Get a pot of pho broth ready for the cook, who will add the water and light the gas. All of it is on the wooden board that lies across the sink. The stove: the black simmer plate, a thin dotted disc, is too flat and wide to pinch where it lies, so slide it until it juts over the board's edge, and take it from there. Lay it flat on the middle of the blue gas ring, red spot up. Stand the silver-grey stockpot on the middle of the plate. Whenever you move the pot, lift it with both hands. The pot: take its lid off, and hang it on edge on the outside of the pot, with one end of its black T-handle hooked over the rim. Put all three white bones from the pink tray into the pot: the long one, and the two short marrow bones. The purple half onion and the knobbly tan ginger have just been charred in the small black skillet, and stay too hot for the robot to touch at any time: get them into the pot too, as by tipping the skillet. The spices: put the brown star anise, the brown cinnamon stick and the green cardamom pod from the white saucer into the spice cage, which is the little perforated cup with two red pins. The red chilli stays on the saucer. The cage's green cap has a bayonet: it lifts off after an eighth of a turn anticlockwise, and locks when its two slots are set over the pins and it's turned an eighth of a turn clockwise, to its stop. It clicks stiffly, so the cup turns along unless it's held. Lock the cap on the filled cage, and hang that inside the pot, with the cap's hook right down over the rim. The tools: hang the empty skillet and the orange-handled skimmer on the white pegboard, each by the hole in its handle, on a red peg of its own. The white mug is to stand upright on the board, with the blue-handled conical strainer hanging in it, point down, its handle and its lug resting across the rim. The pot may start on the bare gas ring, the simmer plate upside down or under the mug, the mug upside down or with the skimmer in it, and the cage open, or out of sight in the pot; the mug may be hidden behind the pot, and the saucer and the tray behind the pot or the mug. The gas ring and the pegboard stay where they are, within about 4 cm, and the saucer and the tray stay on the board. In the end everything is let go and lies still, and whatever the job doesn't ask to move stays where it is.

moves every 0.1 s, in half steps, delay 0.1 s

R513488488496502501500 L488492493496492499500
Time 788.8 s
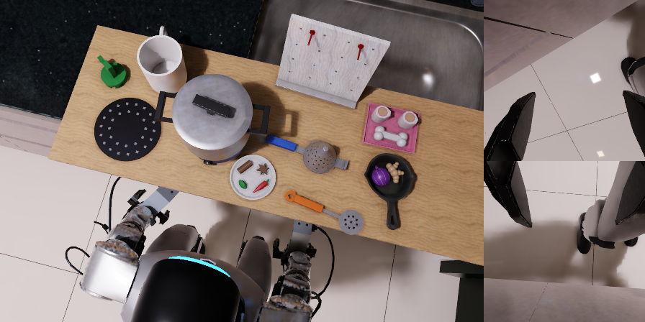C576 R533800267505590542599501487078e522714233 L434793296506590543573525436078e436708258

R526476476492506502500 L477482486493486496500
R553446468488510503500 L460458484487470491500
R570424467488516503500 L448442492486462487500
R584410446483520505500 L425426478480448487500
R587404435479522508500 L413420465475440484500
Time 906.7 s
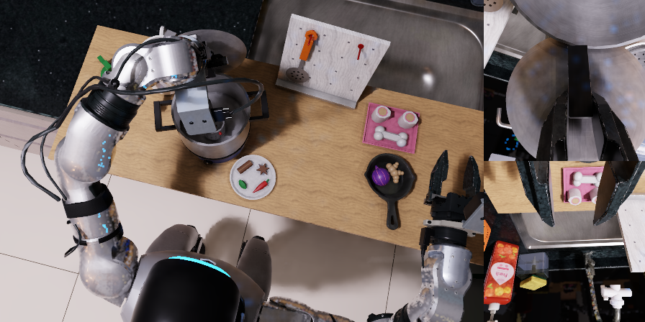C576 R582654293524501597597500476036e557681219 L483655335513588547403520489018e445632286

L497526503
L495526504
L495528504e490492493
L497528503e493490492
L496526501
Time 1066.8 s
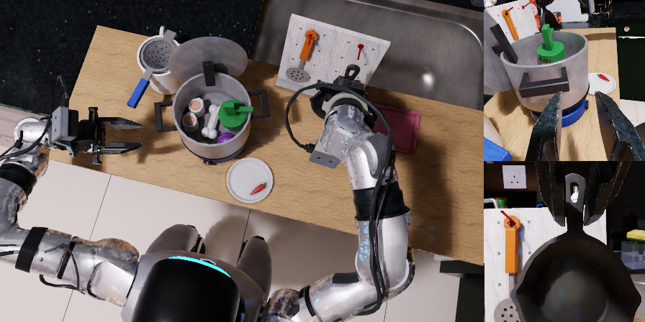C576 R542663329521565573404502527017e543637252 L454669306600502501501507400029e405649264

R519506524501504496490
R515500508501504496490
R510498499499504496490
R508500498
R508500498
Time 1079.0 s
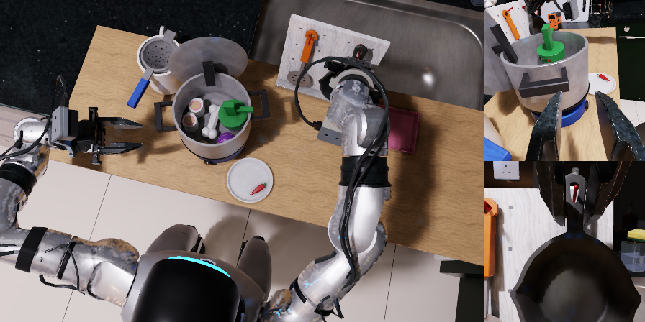C576 R547666339524565572404504529017e535640262 L454669306600502501501507400029e405649264

R504502501
hold
hold
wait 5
R499508502498500499490
R499514504494498500490
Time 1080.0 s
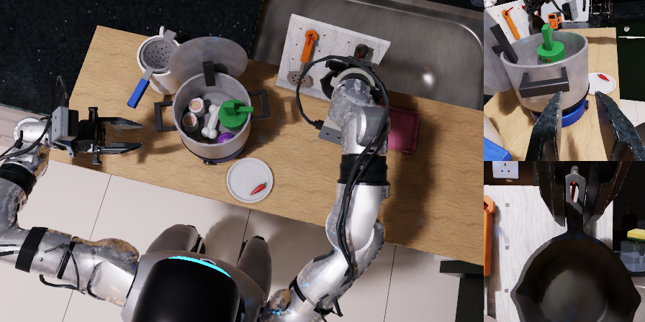C576 R547666340525565572404504529017e535641263 L454669306600502501501507400029e405649264

R501512504
R504504499
R499502498500500500519
R498502499500500500519
R498500501500500500515
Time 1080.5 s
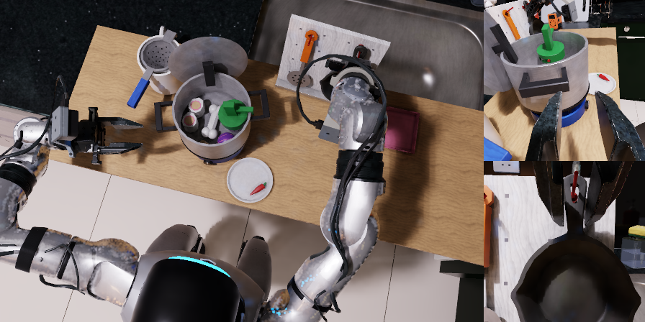C576 R548668340525566571404506528033e533641265 L454669306600502501501507400029e405649264

R496500499
hold
R497504497
R498502499
R496502499
hold
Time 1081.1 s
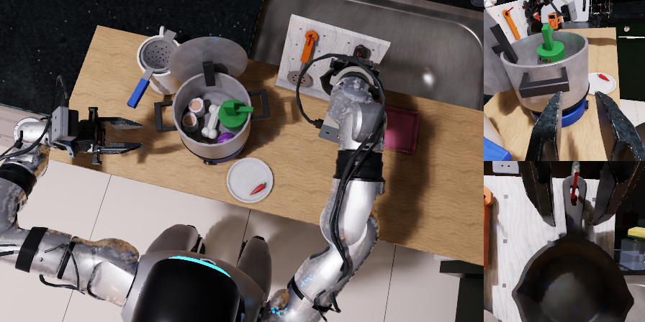C576 R548667341525566571404506529035e534641264 L454669306600502501501507400029e405649264

R492494479
R483484463
R478480446
R472482437499494502500
R484486423501492504500
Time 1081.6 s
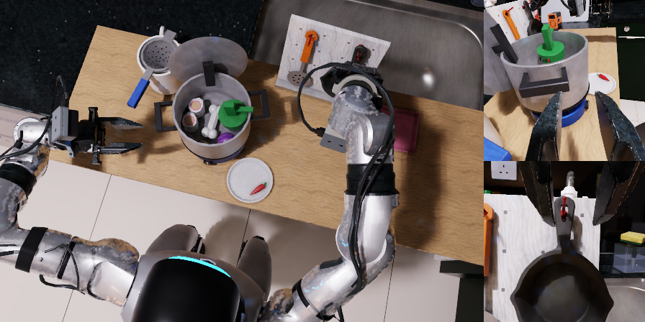C576 R548662332527565571405507531035e540639256 L454669306600502501501507400029e405649264

R498488413501492504500
R517492416504490501500
R525498422506488500500
R526502440506488498500
R518500455503488497500
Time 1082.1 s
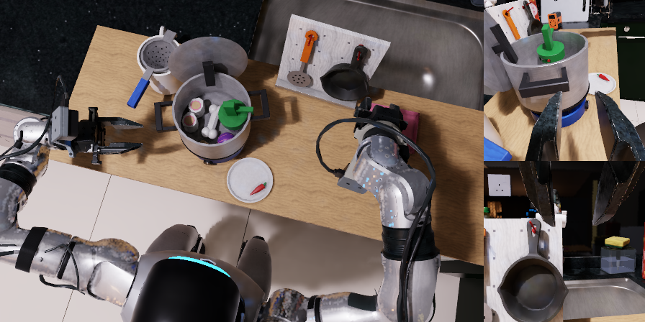C576 R555659316525562575405502530035e550639240 L454669306600502501501507400029e405649264

R502500479501490496500
R495500491499494498500
R490504501
R492502500
R492502500
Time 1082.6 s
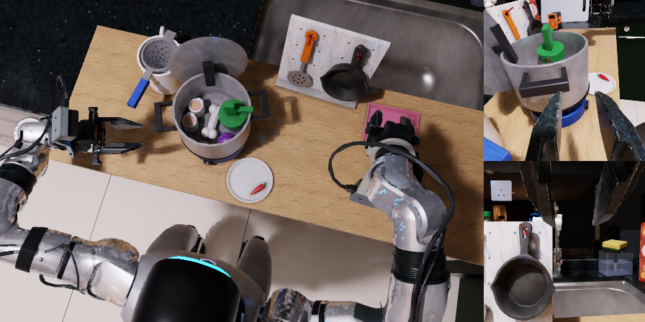C576 R557659311523560577404503527035e553641234 L454669306600502501501507400029e405649264

R492502500
R492502500
R492502500
R492502500
R492502500
R492502500
R494504500
R496504499
hold
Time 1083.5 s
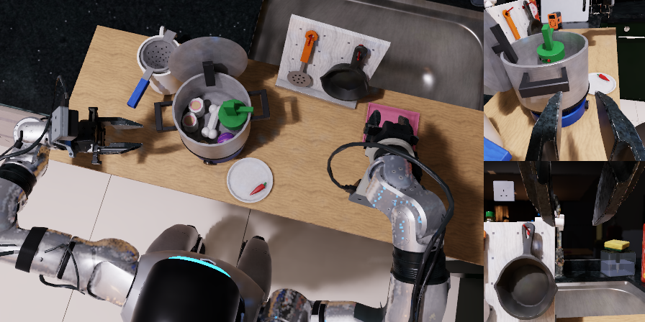C576 R557659311522560577403503526035e553641234 L454669306600502501501507400029e405649264

hold
hold
hold
hold
hold
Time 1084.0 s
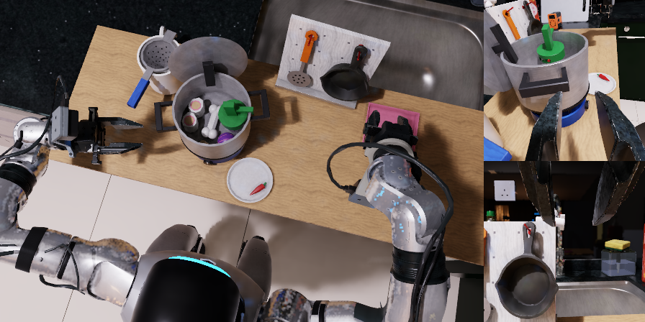C576 R556659311522560577403503526035e553641234 L454669306600502501501507400029e405649264

hold
hold
hold
hold
hold
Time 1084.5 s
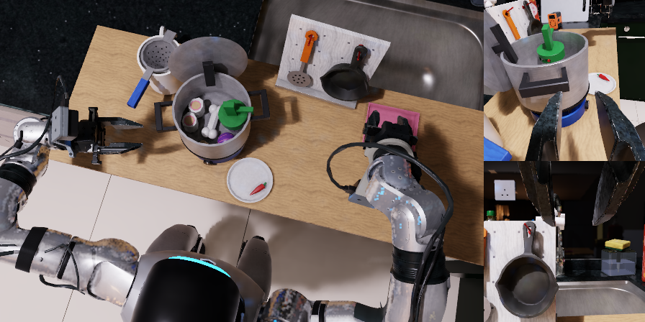C576 R556659311522560577403503525035e553641234 L454669306600502501501507400029e405649264

hold
hold
hold
hold
hold
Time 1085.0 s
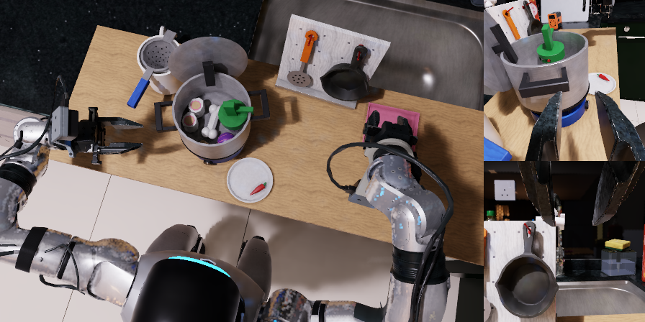C576 R556659311522560577403503526035e553641234 L454669306600502501501507400029e405649264

done
